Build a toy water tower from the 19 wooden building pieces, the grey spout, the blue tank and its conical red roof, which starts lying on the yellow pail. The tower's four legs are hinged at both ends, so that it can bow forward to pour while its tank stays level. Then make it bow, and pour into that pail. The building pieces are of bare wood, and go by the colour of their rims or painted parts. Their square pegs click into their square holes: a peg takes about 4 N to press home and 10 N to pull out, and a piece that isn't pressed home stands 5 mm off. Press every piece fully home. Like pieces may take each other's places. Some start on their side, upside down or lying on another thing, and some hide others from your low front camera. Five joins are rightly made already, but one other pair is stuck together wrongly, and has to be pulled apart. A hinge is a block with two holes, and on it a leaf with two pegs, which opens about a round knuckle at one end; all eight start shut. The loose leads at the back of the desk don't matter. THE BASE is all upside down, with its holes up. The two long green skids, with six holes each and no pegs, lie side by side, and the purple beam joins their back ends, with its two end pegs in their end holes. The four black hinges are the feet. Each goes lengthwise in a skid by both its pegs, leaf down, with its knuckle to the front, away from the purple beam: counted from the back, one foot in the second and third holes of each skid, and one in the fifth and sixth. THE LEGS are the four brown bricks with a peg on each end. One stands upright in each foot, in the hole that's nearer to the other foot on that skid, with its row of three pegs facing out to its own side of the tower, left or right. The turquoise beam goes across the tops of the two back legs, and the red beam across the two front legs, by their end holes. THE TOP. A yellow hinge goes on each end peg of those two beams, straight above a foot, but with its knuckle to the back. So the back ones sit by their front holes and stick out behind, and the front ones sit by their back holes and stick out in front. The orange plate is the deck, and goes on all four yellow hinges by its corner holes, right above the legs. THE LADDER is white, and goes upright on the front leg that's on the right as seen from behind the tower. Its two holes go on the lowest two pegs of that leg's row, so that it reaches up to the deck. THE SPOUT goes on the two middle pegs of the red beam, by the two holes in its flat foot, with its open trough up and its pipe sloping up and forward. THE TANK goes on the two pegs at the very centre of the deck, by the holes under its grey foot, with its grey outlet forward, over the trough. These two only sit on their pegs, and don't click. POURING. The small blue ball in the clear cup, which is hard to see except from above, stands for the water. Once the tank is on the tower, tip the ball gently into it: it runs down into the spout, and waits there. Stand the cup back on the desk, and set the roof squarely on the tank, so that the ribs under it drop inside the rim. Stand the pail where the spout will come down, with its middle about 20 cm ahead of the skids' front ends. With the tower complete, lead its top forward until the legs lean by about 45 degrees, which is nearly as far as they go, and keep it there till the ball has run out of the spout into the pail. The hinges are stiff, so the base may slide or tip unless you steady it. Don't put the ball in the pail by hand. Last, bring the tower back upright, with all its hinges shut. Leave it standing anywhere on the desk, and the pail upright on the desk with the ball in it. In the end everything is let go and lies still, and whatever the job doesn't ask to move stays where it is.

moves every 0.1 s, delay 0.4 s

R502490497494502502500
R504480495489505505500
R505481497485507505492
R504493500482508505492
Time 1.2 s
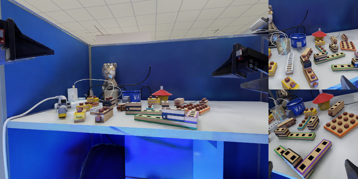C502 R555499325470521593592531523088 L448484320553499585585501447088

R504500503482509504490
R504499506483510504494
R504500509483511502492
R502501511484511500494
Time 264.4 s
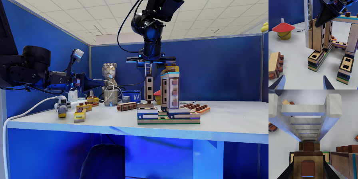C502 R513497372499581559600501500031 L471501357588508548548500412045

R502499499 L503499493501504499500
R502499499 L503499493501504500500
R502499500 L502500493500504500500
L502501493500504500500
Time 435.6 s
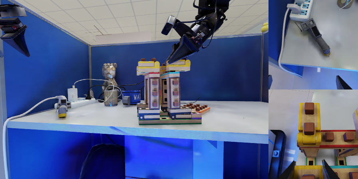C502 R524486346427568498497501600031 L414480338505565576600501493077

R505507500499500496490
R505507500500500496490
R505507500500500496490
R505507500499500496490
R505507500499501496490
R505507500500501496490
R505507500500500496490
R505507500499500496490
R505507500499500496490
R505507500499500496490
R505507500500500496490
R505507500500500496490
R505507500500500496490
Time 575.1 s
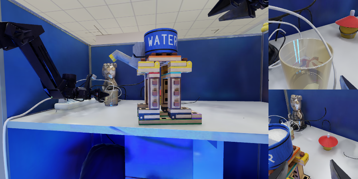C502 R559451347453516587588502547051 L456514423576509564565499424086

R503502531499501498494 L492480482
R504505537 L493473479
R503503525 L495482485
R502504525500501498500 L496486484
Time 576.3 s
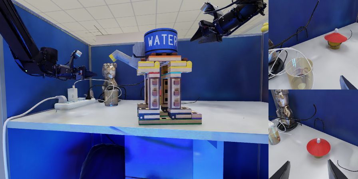C502 R561458382454524586588503547043 L447489404577508564564500423086

R496512526 L497489478495500500500
R495519531499501498500 L497480475497500500500
R497514521 L498487482
R497512519 L499491481497499500500
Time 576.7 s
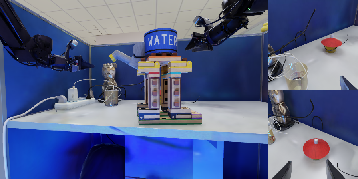C502 R560464393454526585588503547041 L446480397576508564564500423086

R495515524500500498500 L498490477495499500500
R493522528 L498482474497499500500
R496517518 L498490482497499500500
R495515517500501498500 L499494480496499500500
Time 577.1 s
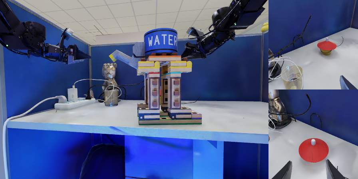C502 R558470401455529584588503547041 L445471390577507564564500423086

R493516522 L498493475496499500500
R491524525500501498500 L498486471497499500500
R494518516 L499493481497499500500
R494516516500501498500 L499497480496499500500
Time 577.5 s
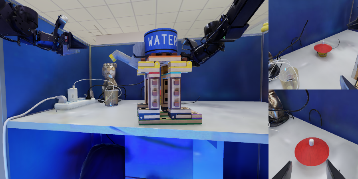C502 R555479411454531584588502547041 L445463381576508564565500424086

R492517520 L498496474495499500500
R491526523499501498500 L499490469497499500500
R492519514 L500496479497500500500
R492516515 L500500479496499500500
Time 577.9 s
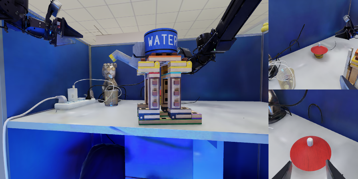C502 R552487418455532583588502548041 L444456372576508565565500424086

R489518520 L499499474495499500500
R488526523500502498500 L499493468497498501500
R491518514 L499500479497499501500
R497504506 L500504478496499500500
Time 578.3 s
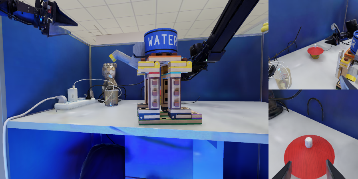C502 R548496424455534582588501548041 L444450363575507565566500425086

R501495502 L500503472495498500500
R503495502 L501498465497498500500
R503496501 L501501465497498500500
R503497501 L502506467495498500500
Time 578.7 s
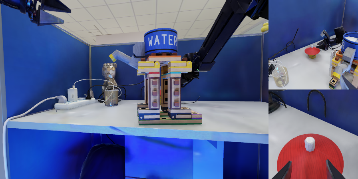C502 R543505430455535582588500548041 L444446352574508566567500425086

R503498501 L502507470495499500500
R502497501 L501509480495499500500
R502497501 L502515486496499500500
R503498500 L502519489496499500500
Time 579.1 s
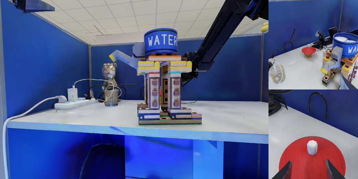C502 R543504431455535582588500548041 L445441337573507568568502426086

R502499500 L502518491496498501500
R502498500 L501516493496498501500
R502498500 L501515495496499501500
R502499500 L500514497497499500500
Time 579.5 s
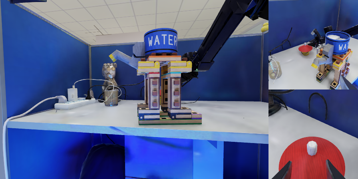C502 R543504431455535582588500548041 L446443329573508568568501427086

R502498500 L500514497497499500500
R502498500 L501512497497499500500
R503499500 L501512497497499500500
R502499500 L500512499496498500500
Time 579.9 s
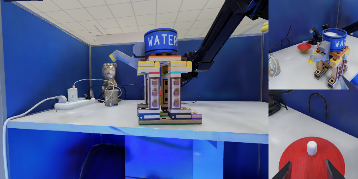C502 R543504431455535582588500548041 L447445325572508568569502427086

R502498500 L499511502496498500500
R502498500 L499510503496499500500
R502498500 L499509503496499500500
R502499500 L499509503496499500500
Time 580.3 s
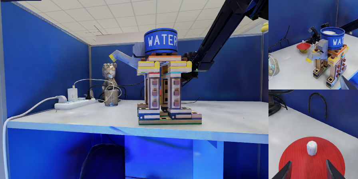C502 R543504431455535582588500548041 L447446323572508569569503427086

R502499500 L499509503496499500500
R502498500 L499508503497499500500
R502498500 L499508503497499500500
R502499500 L498508503497499500500
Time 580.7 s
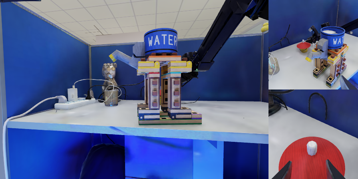C502 R543504431455535582588500548041 L447447323572508569569502428086

R502499500 L498508504497499500500
R502498500 L499508503497499500500
R502498500 L500508503497500500500
R502499500 L499508503497499500500
L499508503497499500500
R501498500 L499507503497499500500
L499508503497499500500
L498508503497499500500
L498508503497499500500
R501499500 L499508503497499500500
L500508503497500500500
L499508503497499500500
L499508503497499500500
L499507503497499500500
L499508503497499500500
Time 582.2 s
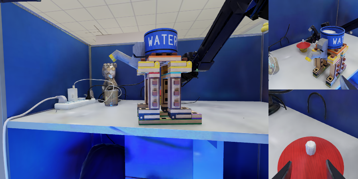C502 R543504431456535583588500547041 L447447323572508569569502427086

L498508504497499500500
L498508504497499500500
R496503510 L499508503497499500500
R492507520 L500507502497500500500
R491512522 L499507503497499500500
R491517517 L499508503497499500500
R491513513 L499508503497499500500
R493508511 L499507503497499500500
R497506507 L498508503497499500500
R499505502 L498508503497499500500
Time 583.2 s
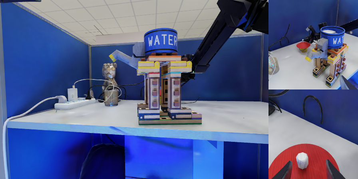C502 R542506439457534584589498546041 L447447323572508569569502427086

R499504500499499500465 L499507503497499500500
R499504500499499500465 L500507503497500500500
R499504500499500500479 L499508503497499500500
R499504500499500500490 L499507503497499500500
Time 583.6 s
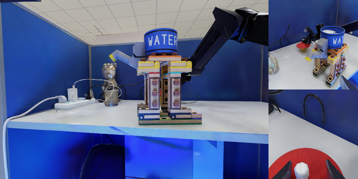C502 R540507441457534584588498547041 L447447323572508569569502427086

R500504501499500500490 L499507503497499500500
R500504501500500500490 L499508503497499500500
R500496500 L498508503497499500500
R500487500 L498507503497499500500
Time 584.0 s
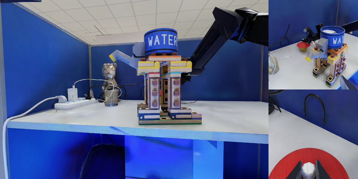C502 R540507441456534583588498547016 L447447323572508569569502427086

R500481500 L499507503497499500500
R500475499 L500507502497500500500
R499477500 L499508503497499500500
R499483501 L499508503497499500500
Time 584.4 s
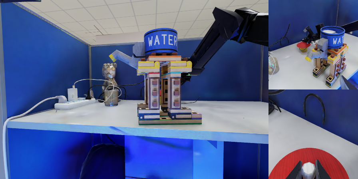C502 R540507441456535583588498547016 L447447323572508569569502427086

R500490501 L499507503497499500500
R500492501 L499508503497499500500
R499491501 L499508503497499500500
R499491501 L498508503497499500500
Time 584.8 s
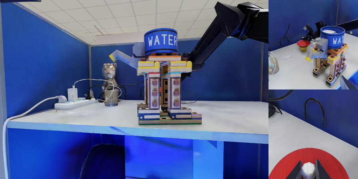C502 R540502441457536583588499547016 L447447323572508569569502427086

R499491502 L498508503497499500500
R499491502 L499508503497499500500
R499491501 L500508503497500500500
R499493501 L499508503497499500500
R500493501 L499508503497499500500
R499492501 L499507503497499500500
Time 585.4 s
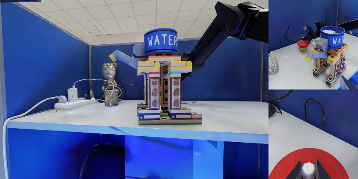C502 R540502441457536583588499547016 L447447323572508569569502427086

R499493501 L499508503497499500500
R500493501 L498508503497499500500
R500493501 L498508504497499500500
R499493501 L499508503497499500500
R499492501 L500508503497500500500
R499493501 L499507503497499500500
R499493501 L499507503497499500500
R500493501 L499507503497499500500
R499493501 L499507503497499500500
R499493501 L498507503497499500500
R500493501 L499507502
R500493501 L500506502
R499494501 L500506502
R499494501 L499506502
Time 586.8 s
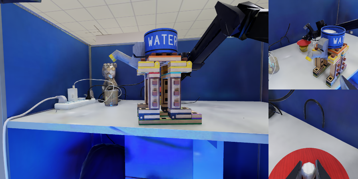C502 R540502441457536583588499547016 L447447323572509569569502428086

R499495501 L499506502
R500496500 L499506502
R500497500 L499505502
R499498500 L500505501
L500505501
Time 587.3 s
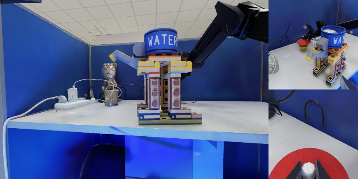C502 R540501441457535583588499547016 L447447323572509569569502428086

L499506502
L499506502
L500505502
L500505501
L499506502
L499505502
R496478493500498500490 L499505502
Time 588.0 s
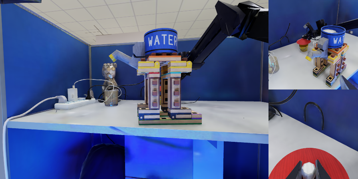C502 R540501441457535583588498547016 L447447323572509569569502428086

R493457486500496500490 L499505502
R488445478500493500490 L500505501
R486447473500492500490 L500505501
R485458468498491499490 L499505501
R485464464497491499490 L499506502
R485468461496490499490 L500505501
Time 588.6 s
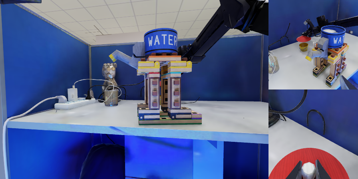C502 R538486438454533582587498550016 L447447323572509569569502428086

R485467460497490499490 L500505501
R486470457497490499490 L499506502
R486472455497490499490 L499505502
R486475453497490499490 L500505501
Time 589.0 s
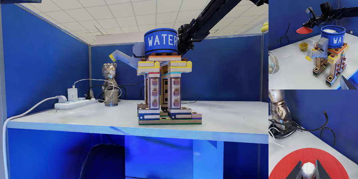C502 R533467425445533577581498559016 L447447323572509569569502428086

R487477451498490499490 L500505501
R489483456498491500490 L499505502
R491489462498492500490 L499506502
R492493465497492499490 L500505501
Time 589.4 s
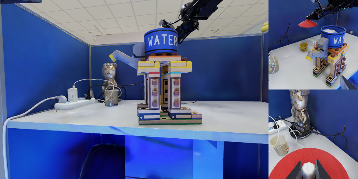C502 R528454411438534571574498567016 L447447323572509569569502428086

R492495464497492499490 L500505501
R492495463497492500490 L500505501
R492495463497492500490 L500505501
R493499462497492500490 L499505502
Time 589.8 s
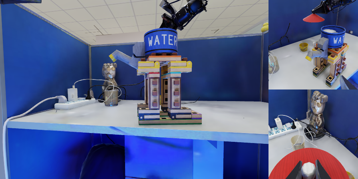C502 R525443393430533564566497575016 L447447323572509569569502428086

R493502462497492500490 L499506502
R494503466497493500490 L499506502
R495505476497494500490 L500505502
R496511482497495500490 L500505501
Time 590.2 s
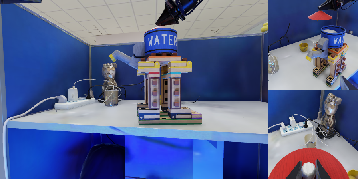C502 R522438378425533557560497580016 L447447323572509569569502428086

R496517485497496499490 L499505502
R496516487497496499490 L499505502
R497512490498496500490 L500505501
R497510492498497500490 L500505501
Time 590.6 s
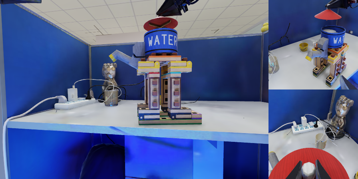C502 R521437368421533552554497584016 L447447323572509569569502428086

R497509493498497500490 L499505502
R497509494 L499505502
R497510494 L499505502
R497509494498497500490 L500505501
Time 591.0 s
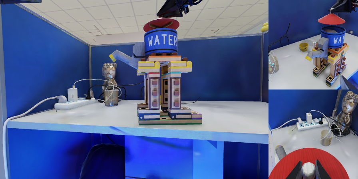C502 R520441363420534549552498585016 L447447323572509569569502428086

R498508495 L500505501
R498507497 L499505502
R498506499 L499505502
R499506500 L500505502
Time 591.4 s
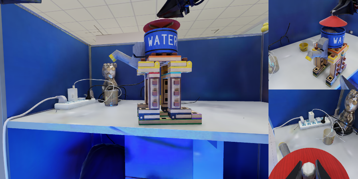C502 R520442361419534548551498586016 L447447323572509569569502428086

R498506500 L500505501
R498505500 L499505502
R499505500 L499505502
R498505500 L499505502
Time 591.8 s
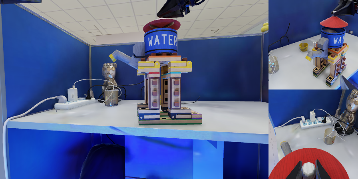C502 R520443360419534548550498587016 L447447323572509569569502428086

R498505500 L499505502
R498505500 L500505501
R499505500 L500505501
R499505500 L499505502
R499505500 L499505502
R499505501 L500505501
R499505501 L500505501
R499505500 L499505501
R499504500 L499505502
R500504500 L500505501
R500504500 L500505501
R499504500 L500505502
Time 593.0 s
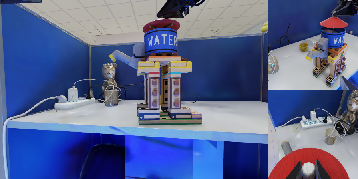C502 R519443360419534547549498587016 L447447323572509569569502428086

R499504500 L500505502
R500504500 L499505502
R500504500 L499505502
R499504500 L499505501
R499503500 L499505501
R500504500 L500505501
R499506500 L500505501
R499509500 L500505501
R498510499500499501490 L500505501
R498509499 L500505502
R498504499 L499505502
L499505502
L500505501
L500505501
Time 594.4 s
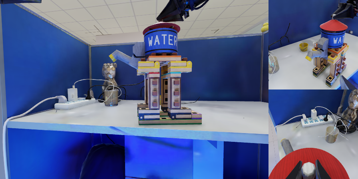C502 R519447359418535546549498587016 L447447323572509569569502428086

L499505502
L499505502
L499505502
L500505501
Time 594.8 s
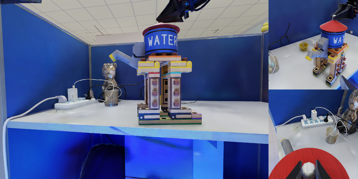C502 R519447359418534546549498587016 L447447323572509569569502428086

L500505501
L499505502
L499505502
L499505502
L499505501
L500505501
L500505501
L500505501
L500505501
L500505501
L499505502
L499505502
L500505501
L500505501
L500505501
L500505501
L499505502
L499505502
R500500500499501500490 L500505502
L500505501
R501501501 L499505502
R501502501 L499505502
R501503501 L499505502
R501503501 L499505502
R501502501 L499505502
L500505501
R502499501 L500504500
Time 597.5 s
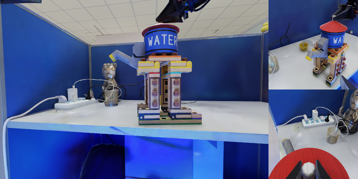C502 R519447359418534546548499588016 L447447323572509569569502428086

R502499501 L500504501
R502499501 L500504501
L500504501
L499504501
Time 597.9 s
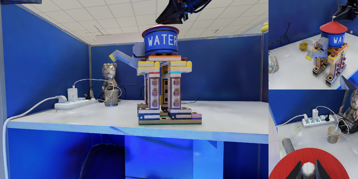C502 R519448359418534546548499587016 L447448323572509569569501428086

L499504501
L500504501
L500504501
L500503501
L500503501
L499504501
L499504501
L500503501
L500503501
L499504501
L499503501
L500503501
L500504501
L499504501
L500503501
L500503500
L500504501
L500504501
L500503501
R500501501 L499503501
R501502501 L499503501
R500503501 L499503501
R500504501 L500503501
R500505501499500500490 L500503500
R500505501 L500503501
R500507500498500500490 L500503501
R500510500497500500490 L500503501
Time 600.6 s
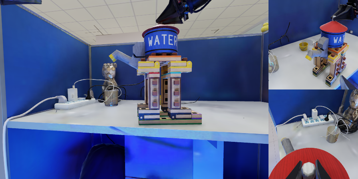C502 R519448359418534546549499587016 L447448323572509569569501428086

R500506500498500500490 L500503501
R499502500500500500490 L500503501
R499502500 L499503501
R500503500 L499503501
R500503501 L500503501
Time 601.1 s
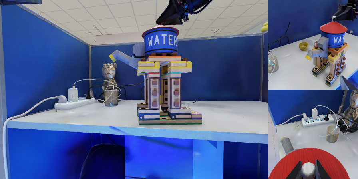C502 R519449359418534546549499587016 L447448323572509569569501428086

R500503501 L500503501
R500503501 L499503501
R500503501 L499503501
R500503501 L500503501
R500502500 L500503500
R500502500 L500503501
R500502500 L500503501
R501502500 L499503501
R501502500 L499503501
R500502500 L500503501
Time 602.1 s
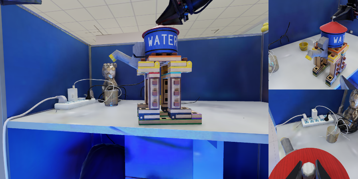C502 R519449359418534546549499587016 L447448323572509569569501428086

R500502500 L500503500
R500502500 L500503501
R500502500 L500503501
R500502500 L500503501
R500502500 L500503501
R500502500 L500503501
R501502500 L499503501
R501502500 L499503501
L500503501
L500503500
L500503501
L500503501
R500502500499500500514 L499503501
R500502500499500500514 L499503501
R500501500499500500510 L500503501
L500503501
L500503501
L500503501
L499503501
